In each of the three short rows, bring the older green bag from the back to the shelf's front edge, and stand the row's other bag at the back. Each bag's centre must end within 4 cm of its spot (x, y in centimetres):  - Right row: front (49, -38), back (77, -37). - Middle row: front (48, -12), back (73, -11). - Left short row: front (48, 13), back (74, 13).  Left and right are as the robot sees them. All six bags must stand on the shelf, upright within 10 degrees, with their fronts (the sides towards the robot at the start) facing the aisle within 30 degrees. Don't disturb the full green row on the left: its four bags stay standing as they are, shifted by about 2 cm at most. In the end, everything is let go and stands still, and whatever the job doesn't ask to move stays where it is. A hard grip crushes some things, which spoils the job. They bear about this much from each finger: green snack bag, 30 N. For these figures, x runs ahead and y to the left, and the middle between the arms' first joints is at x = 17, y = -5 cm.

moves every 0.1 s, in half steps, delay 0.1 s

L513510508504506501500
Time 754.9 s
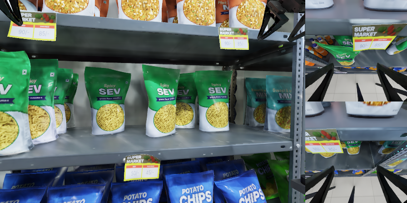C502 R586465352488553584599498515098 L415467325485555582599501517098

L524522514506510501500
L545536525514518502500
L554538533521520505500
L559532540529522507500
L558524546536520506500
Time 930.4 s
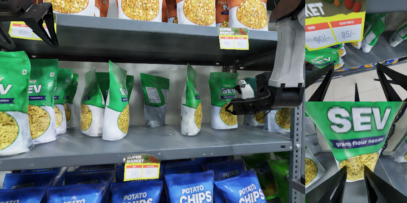C502 R589520415480520596598499521041 L432478330502555583600501497097

R487494508503496505500
R487494508504496503500
R489494508
R491494505
R497496504
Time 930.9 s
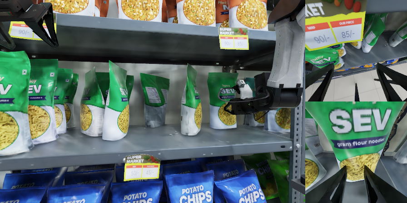C502 R588519416478519596597500522041 L432478330502555583600501497097

hold
hold
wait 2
R502512500502500500500
R502526502504498501500
R499538504506494503500
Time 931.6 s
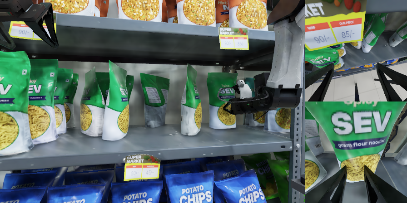C502 R587519417477517596597500523041 L432478330502555583600501497097

R499544506506492503500
R499534508512488504500
R498522512515486504500
R498512514515482504500
R500508514514480504500
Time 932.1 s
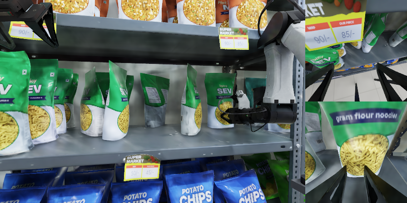C502 R585530420468512594595501532041 L432478330502555583600501497097

R496502515512478504500
R492504515508478503500
R488504514506476503500
R487504516504476503500
R487506518501476504500
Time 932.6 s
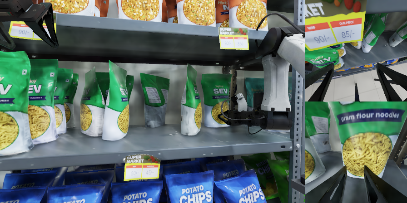C502 R583529424455504589590499545041 L432478330502555583600501497097

R485506518499476504500
R483510520495476503500
R480516521491478503500
R478522523487478504500
R478530525483478505500
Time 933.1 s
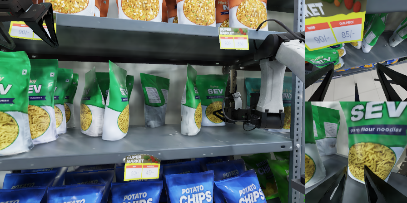C502 R579525430441497581581494558041 L432478330502555583600501497097

R476534523481480505500
R475536518481482505500
R480538509479488505500
R489540502479494505500
R498540498479500505500
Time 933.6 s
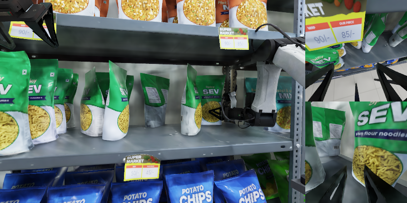C502 R575524434432496573573493568041 L432478330502555583600501497097

R502540498479502505500
R504538499479502505500
R504538499479502505500
R502536498481502505500
R502528498485502504500
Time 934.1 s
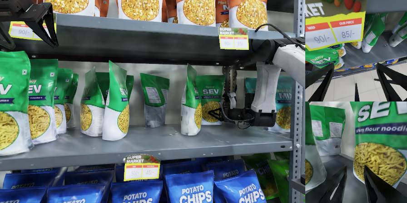C502 R575527434431499573573497569041 L432478330502555583600501497097

R502518498489502502500
R502508500
R502504500
R502500498
hold
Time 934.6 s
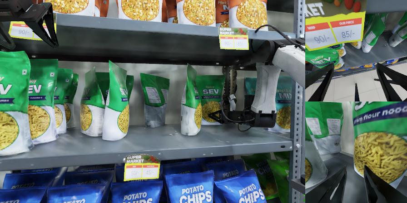C502 R575529434431502573573502569041 L432478330502555583600501497097

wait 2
R502496500
R502496500
R502494500
R502494500
R502494500
R513492496504508501495
R526490490504514501495
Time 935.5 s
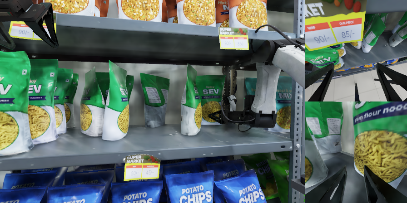C502 R574530434431502573573502569040 L432478330502555583600501497097

R542484492506522501490
R551474500510528500490
R565462512514534498490
R568456517516536499490
R569450525516538499490
